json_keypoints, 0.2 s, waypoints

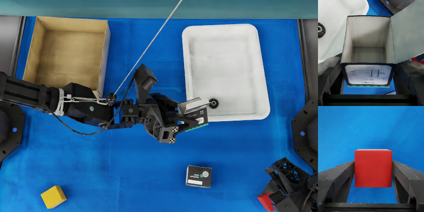R -163 -286 56, -22 34 -92, 83 56 1, 40. L 24 -80 115, 10 -95 -31, -72 -28 63, 47. Camera -164 -16 801, 30 2 -95, 3 -100 -1
{"right": {"points": [-136.8, -325.9, 166.3, -187.2, -302.3, 55.9, -138.1, -268.7, 56.7]}, "left": {"points": [11.9, 33.4, 152.5, -0.4, -89.6, 136.7, 48.1, -70.6, 94.2]}}

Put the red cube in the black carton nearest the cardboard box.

{"right": {"points": [-128.7, -309.6, 195.1, -176.4, -278.6, 86.1, -130.0, -251.9, 86.6]}, "left": {"points": [-6.0, 62.4, 124.7, -22.0, -58.3, 101.8, 28.1, -42.9, 69.1]}}
